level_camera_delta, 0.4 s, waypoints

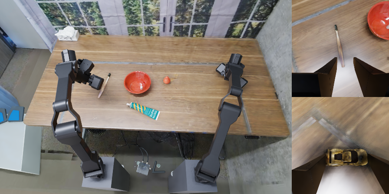R 529 919 650, 46 80 38, 64 0 -77, 66. L -290 767 538, 22 87 45, 89 0 -46, 28. Camera 934, -1 87 49, 100 1 0

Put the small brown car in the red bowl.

R482424488498484499459 L500500500500500500501
